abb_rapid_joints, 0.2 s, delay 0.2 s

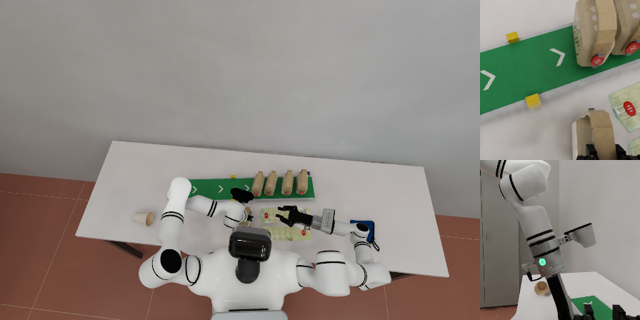R joints 1 92 -102 -58 137 86 -121, 271 -139 247, 30 95 -8, 95 -30 0, 26. L joints -75 -101 160 99 -44 -69 -94, 296 9 122, 32 -11 -94, -32 -95 1, 22. Camera -120 2 1398, 49 2 -87, 1 -100 -2
T_ROB_R: MoveAbsJ [1.2,92.2,-102.5,-58.2,137.1,86.4,-121.0], vmax, fine, tool0;
T_ROB_R: g_MoveTo 26.4;
T_ROB_L: MoveAbsJ [-75.3,-100.9,160.0,98.6,-44.2,-68.9,-94.4], vmax, fine, tool0;
T_ROB_L: g_MoveTo 22.0;

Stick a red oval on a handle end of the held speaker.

T_ROB_R: g_MoveTo 26.6;
T_ROB_L: MoveAbsJ [-75.7,-86.5,150.9,106.7,-57.2,-65.7,-84.4], vmax, fine, tool0;
T_ROB_L: g_MoveTo 0.4;
